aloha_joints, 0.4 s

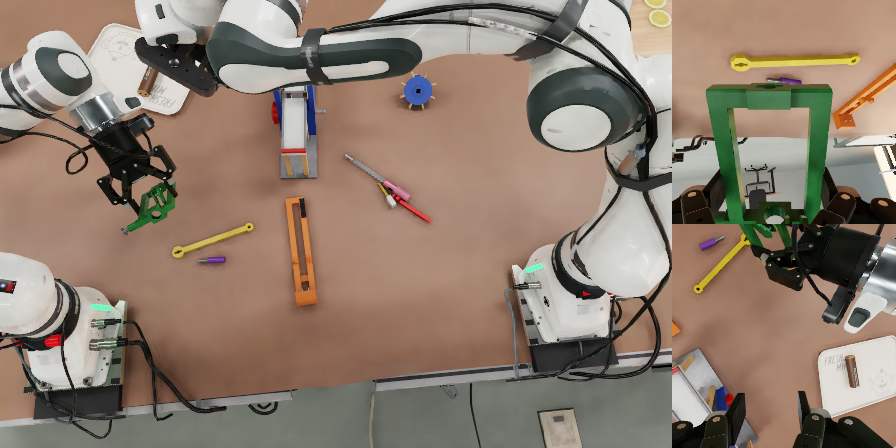R joints 47 30 23 -75 -16 119 -79, 349 169 351, 14 25 -96, 49 83 29, 48. L joints -12 0 -5 -149 -37 101 -11, 187 310 168, -72 -41 -56, 39 -91 16, 76. Camera -210 -24 1088, 33 -2 -94, -9 -100 -1
[-0.213, -0.004, -0.079, -2.605, -0.646, 1.762, -0.198, 0.85, 0.812, 0.515, 0.406, -1.312, -0.274, 2.080, -1.371, 0.54]

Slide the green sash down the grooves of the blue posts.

[-0.186, 0.095, -0.062, -2.494, -0.843, 1.644, -0.292, 0.40, 0.811, 0.529, 0.416, -1.301, -0.286, 2.093, -1.373, 0.53]
